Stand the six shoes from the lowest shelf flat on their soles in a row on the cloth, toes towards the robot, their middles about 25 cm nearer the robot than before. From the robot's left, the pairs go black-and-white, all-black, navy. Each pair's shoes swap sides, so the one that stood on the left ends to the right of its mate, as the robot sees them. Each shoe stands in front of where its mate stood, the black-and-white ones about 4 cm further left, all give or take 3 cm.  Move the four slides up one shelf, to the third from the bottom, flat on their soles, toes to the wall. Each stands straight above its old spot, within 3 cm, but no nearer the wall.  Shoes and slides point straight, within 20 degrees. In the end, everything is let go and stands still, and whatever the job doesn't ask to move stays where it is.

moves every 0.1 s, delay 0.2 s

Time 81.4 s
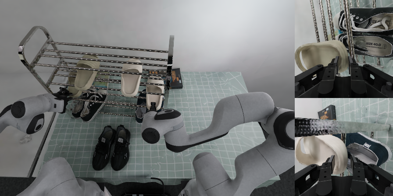C557 R507715369505568573495574432024e619642309 L384715393522570568478571433015e341667240

R501499498500500500481 L500500498500500500486
R501498498500500500481e504508503 L500500496500500500487
R501492495500500500481e506509503 L499498486500500500487
R501488493 L498497479
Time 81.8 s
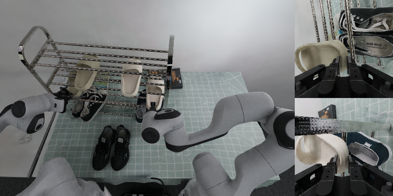C557 R507715368505568574495574433019e620643310 L384715393522570568478571433014e342667238

R501486493 L498496477
R502491496 L499498485e509499483
R502488494 L500490487498501500490e509495486
R501484490 L501481483496501500490
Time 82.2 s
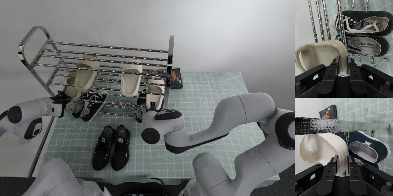C557 R506710366505568574495574433018e621645310 L383714385521570568478571433013e345667230

R501487491e503504501 L499485485496500500490
R502496497e502504502 L499495492
L502502501
L503500503
